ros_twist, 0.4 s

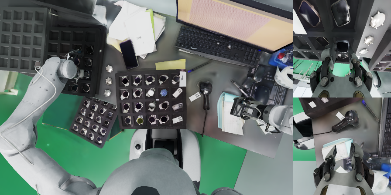R 304 -356 146, 18 55 -82, 95 -31 0, 42. L 470 423 85, 0 10 -99, -12 -99 -10, 34. Camera 346 -75 991, -1 15 -99, -1 -99 -15

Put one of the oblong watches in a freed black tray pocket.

right_twist: {linear: {x: 0.000, y: 0.000, z: 0.000}, angular: {x: 0.00, y: 0.00, z: 0.00}}
right_gripper: {position: 0.042}
left_twist: {linear: {x: 0.000, y: 0.004, z: 0.013}, angular: {x: 0.00, y: -0.01, z: 0.00}}
left_gripper: {position: 0.029}
